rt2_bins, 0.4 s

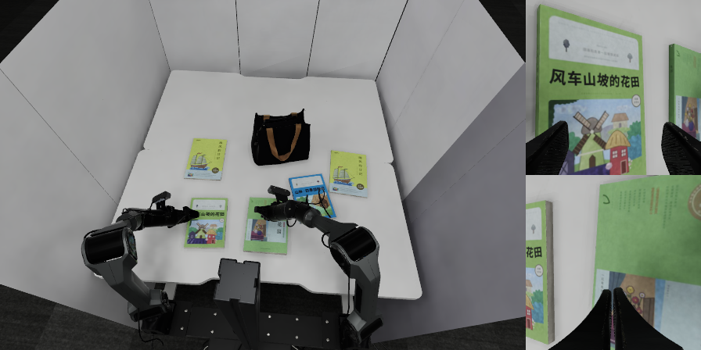R 359 -1 90, 29 48 -83, 8 -87 -48, 0. L 321 275 101, 42 -55 -72, 2 -79 61, 66. Camera -127 -21 1084, 56 3 -83, 8 -100 1

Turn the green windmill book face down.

0 131 164 117 132 141 132 255 141 142 117 119 136 129 88
